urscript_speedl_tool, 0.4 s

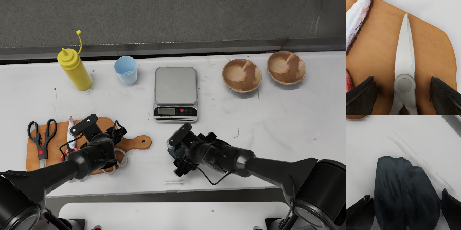R 33 846 231, -29 92 27, 66 -1 75, 74. L -234 830 265, -28 86 42, 82 0 57, 58. Camera 863, -1 92 39, 100 1 0

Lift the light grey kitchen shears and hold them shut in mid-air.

speedl(in_tool([-0.003, 0.000, 0.000, 0.00, -0.01, -0.01]), a=5) # right
rq_move(154) # right
speedl(in_tool([0.000, 0.000, 0.000, 0.00, 0.00, 0.00]), a=5) # left
rq_move(112) # left
